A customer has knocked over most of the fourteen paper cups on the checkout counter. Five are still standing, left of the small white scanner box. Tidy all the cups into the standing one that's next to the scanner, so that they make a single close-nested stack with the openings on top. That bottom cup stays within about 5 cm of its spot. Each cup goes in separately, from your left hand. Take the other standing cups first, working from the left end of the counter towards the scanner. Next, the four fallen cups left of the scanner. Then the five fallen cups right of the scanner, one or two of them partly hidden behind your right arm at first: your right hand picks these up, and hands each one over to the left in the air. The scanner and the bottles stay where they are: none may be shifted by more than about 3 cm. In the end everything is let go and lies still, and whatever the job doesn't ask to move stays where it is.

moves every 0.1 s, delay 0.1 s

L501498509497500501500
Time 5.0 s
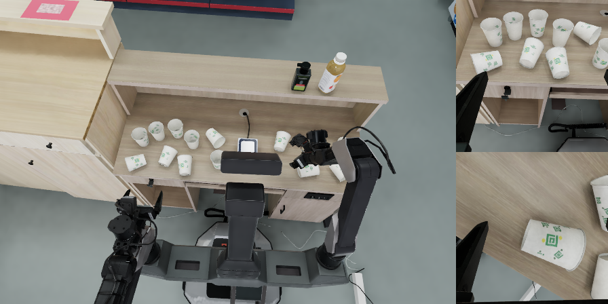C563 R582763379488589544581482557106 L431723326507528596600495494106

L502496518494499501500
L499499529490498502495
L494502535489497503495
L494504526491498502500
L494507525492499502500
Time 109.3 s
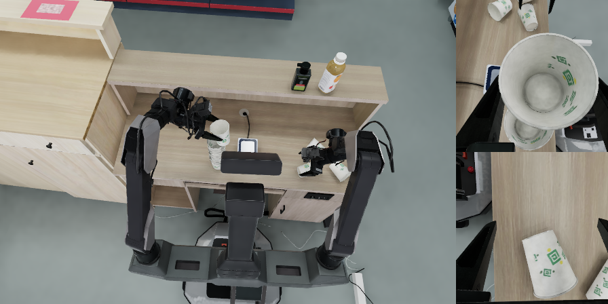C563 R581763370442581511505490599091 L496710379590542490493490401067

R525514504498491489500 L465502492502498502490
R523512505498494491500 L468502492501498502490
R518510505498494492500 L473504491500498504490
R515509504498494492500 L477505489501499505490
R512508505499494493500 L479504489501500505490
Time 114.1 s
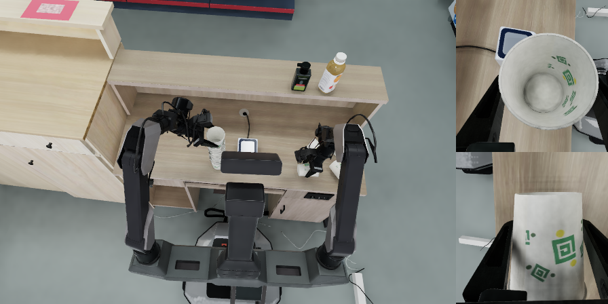C563 R589779369470594483501518598059 L493728382582557503504500400067

R485488493490516499490 L500509499500498500524
R483488494490515499490 L500503499500500500524
R483487493489515499490 L501499501501500500516
R482487493490515499490
R483488493490515499490
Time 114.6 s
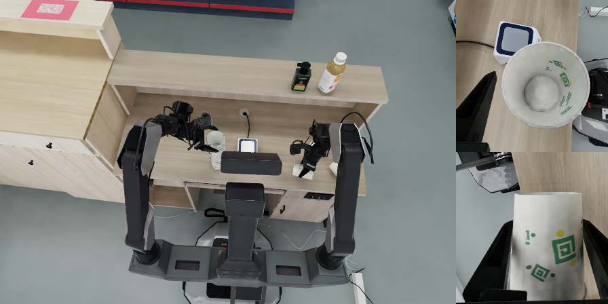C563 R582773365466590474529536589059 L493732382582558505506500400089

R482487493489516499490
R482486494489516499490
R482487494489515499490
R483487494489515498490 L495494500
R483487494490515498490 L489489499
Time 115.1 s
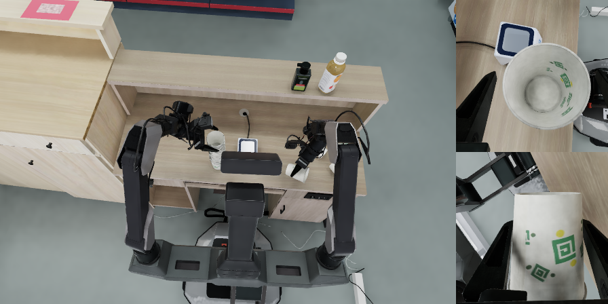C563 R573768362460585466553552567059 L493731382582558505506500400089

R482486494490515499490 L483483499
R482485495489515499490 L480479501
R483485496489515499490 L486482500503496498505
R483486497489515499490 L494486498505494496505
R483486496489515499490 L504491493505494495500
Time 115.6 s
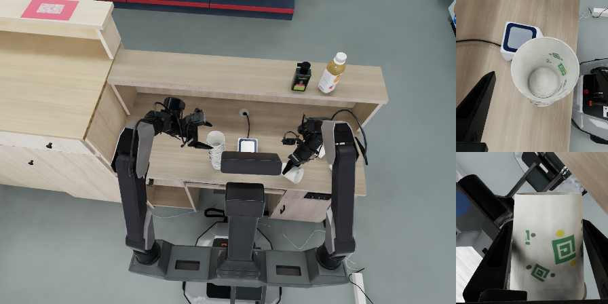C563 R564761359452579462570561538059 L487724382582556509509503400092

R483485497489515499490 L510494491505495496500
R483484497489515499490 L516495489505497497500
R484484498489515499490 L518495489504497497500
R484484499489515499490 L520496488504497496505
R484484499489515498490 L522497487505497496505
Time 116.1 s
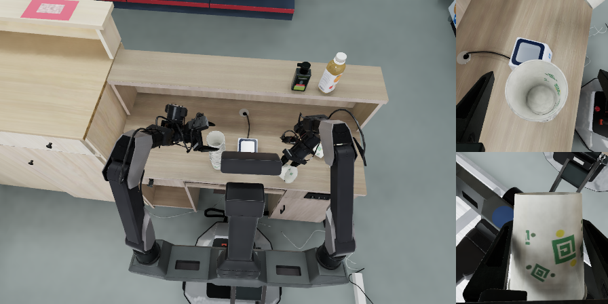C563 R556754358443572460577563504059 L493720379585549521518510402095

R484484500489515498490 L523498486505497496505
R484483500489514499490 L524498486505498496500
R485482501489515499490 L525499485504498496500
R485482501488515499490 L526499484504497496500
R485482502489514499490 L527500482505497496500
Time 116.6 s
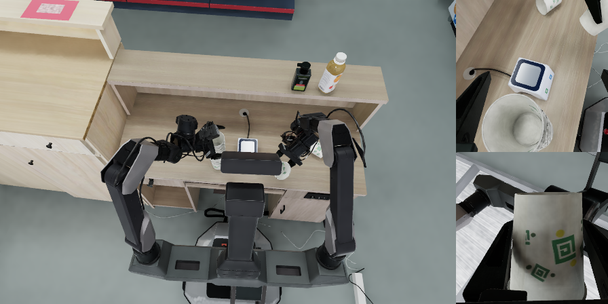C563 R549747358435565462576557468059 L504719373586541531527517405100

R485482503489514499490 L527500481505497496500
R485482503489514499490 L527501481504497495500
R486481504489515500490 L527502480504497495500
R487481505489514500490 L527504479504498496500
R489482504490512499490 L524503480504498496500
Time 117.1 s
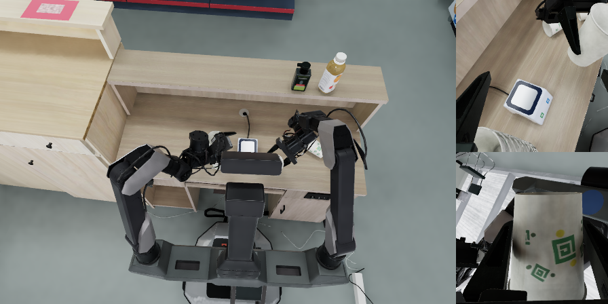C563 R542739360426558466564544437059 L516716366586529542536523410100

R492488503494508500490 L517503485502499498500
R493488504495508500490 L514504487502499498500
R493488504494509500490 L512502490502498498500
R493489503495507500490 L512504489501499499500
R495491502496505500490 L510504491501500499500
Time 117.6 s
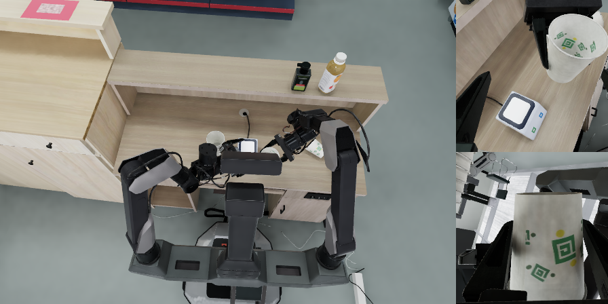C563 R538733362422555471553534422059 L523716360585522547542526413100

R496493502496504500490 L508502492501500499500
R497493502497504501490 L506503493501499499500
R496493503497505501490 L506502494
R496493502497505500490 L507504494500500499500
R497494501497503500490 L506503494501499499500
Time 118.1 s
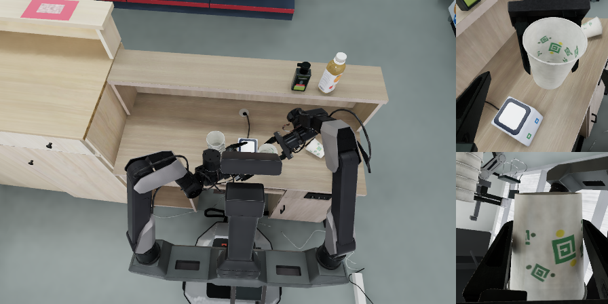C563 R536730364420554473547528416059 L526716356585519549544526414100

R498496500 L503504496
R499498500 L502504497
L500502499
L500502499
hold
hold
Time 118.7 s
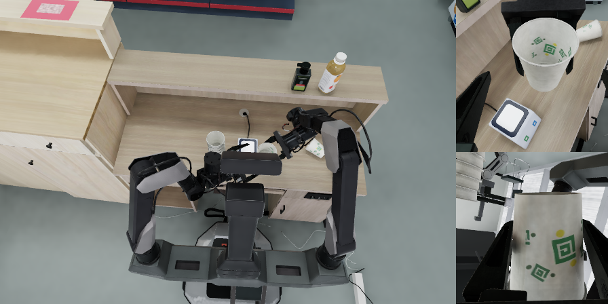C563 R536729364420553473545526415059 L527716355585517550545527415100

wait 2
L509503506499500501500
L518505512498500500500
L524505515
L524506515498500500500
L522505514498500500492
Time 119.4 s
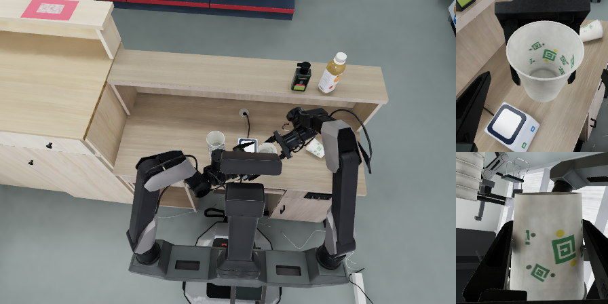C563 R536729364419553473545526415059 L534719359585519550544525414100

L519503513500500500492
L511501508500500500484
L505501503500500500484
L501500501500500500484
L501499501500500499484
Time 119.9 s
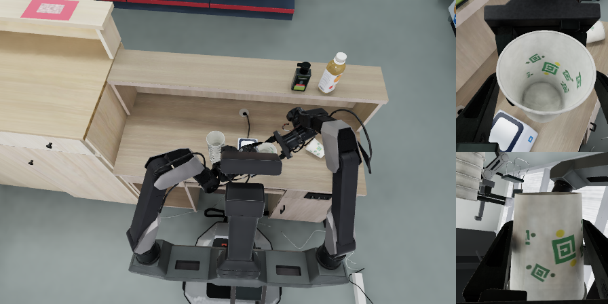C563 R536729364419553473545526415059 L540721362585521549544524414078

L500498501500500499484
L500498501500500500484
L501498500500501500484
L501499500500501500484
L501499500500501500492
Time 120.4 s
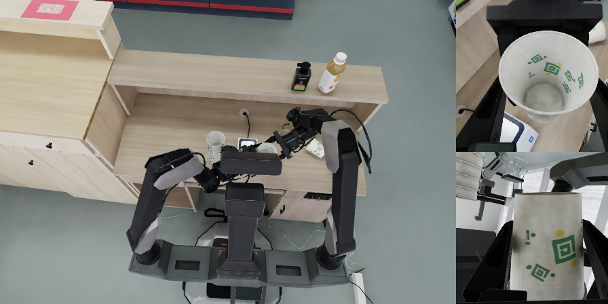C563 R536729363419553473545526415059 L540720362584520550545524414065

L501499500500501500492
R500500500500500500524 L501500500500501500492
R500500500500500500524
R500500500500500500517
hold
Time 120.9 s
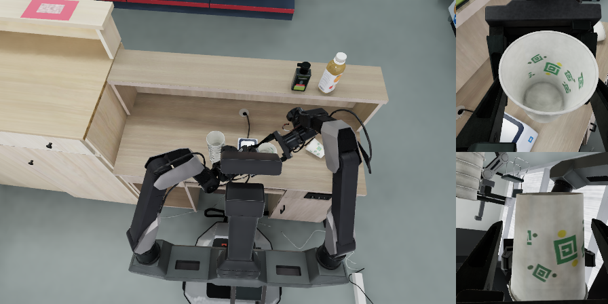C563 R536729363419553473545526415080 L540720362585520549544524414065

hold
hold
hold
R512493504
R523485508
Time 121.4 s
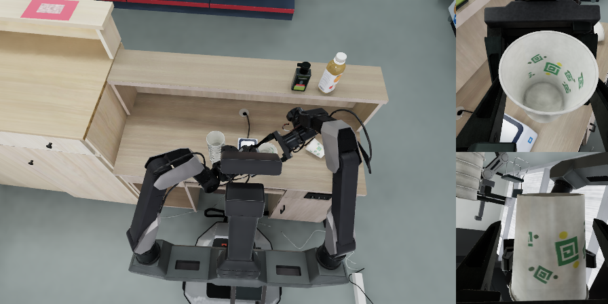C563 R536729363420553473546526415082 L540720362585520549544524413065

R528486512505499499500 L496502499
R527491512509496498500 L492505497
R530504507512492496500 L487502502
R535514505514490495500 L484499507499499500490
R537518503512491495500 L482492512
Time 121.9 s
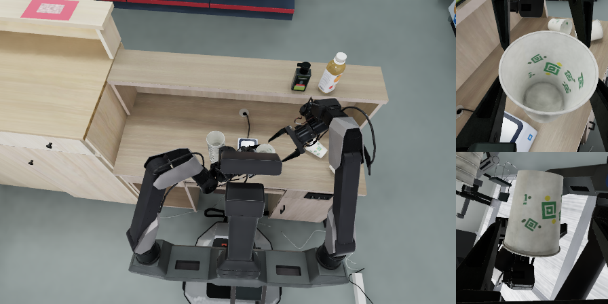C563 R548725366424559473555538426082 L538721362585520548543524413065

R537518502510492496500 L482492512499498499490
R531516501507494497500 L485494510
R532517500506494496500 L485494510498498500490
R534518500508492496500 L483493511
R534517500507493497500 L482491512499498499490
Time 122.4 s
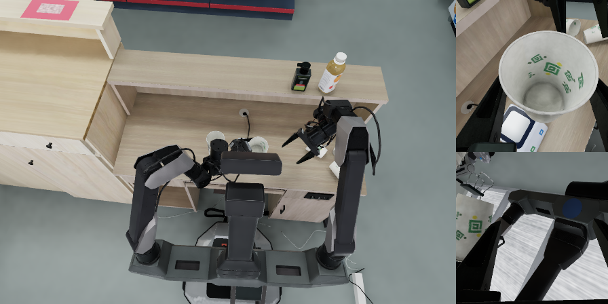C563 R564732366432569474569547445082 L531717367585520549545522414065

R535517500507494497500 L482491513
R537518500508493496500 L482492512498498499490
R536518501508493496500 L482492512
R536517501508493497500 L482490512499498498490
R537518501508493497500 L482490513
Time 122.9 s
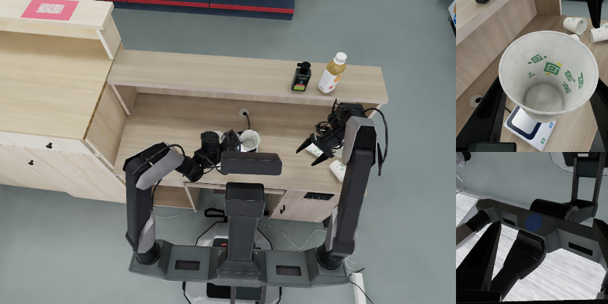C563 R580740366440576476579551464082 L523714372584520550547520414065

R538518501507493496500 L482491513499498499490
R537517501507493496500 L481491513
R537517501508492497500 L481490512499498499490
R538517500508493497500 L481491512498497499490
R538517499508493497500 L481492512498497499490
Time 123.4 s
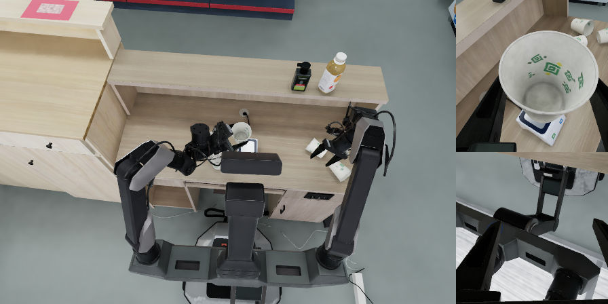C563 R597748366448583480585550486082 L515710378584520551548517414065

R538517499508493497500 L480492512
R537516500508493497500 L480493512499498499490
R537517500508492496500 L479494512498497499490
R537517499508492496500 L479495512498496499490
R535516499507493497500 L480495511499497499490
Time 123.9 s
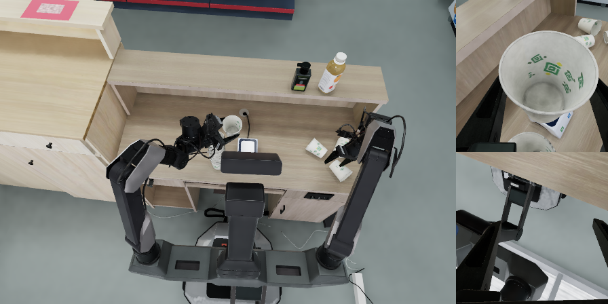C563 R614755367456589487589545509082 L507707383582521553551514415065

R536517500508492497500 L479496512498496500490
R536519502509491496500 L478498512496495500490
R531517501507493496500 L481497510497495500490
R525517504507492496500 L487498507497494500490
R521517506507491496500 L492500505496494500490
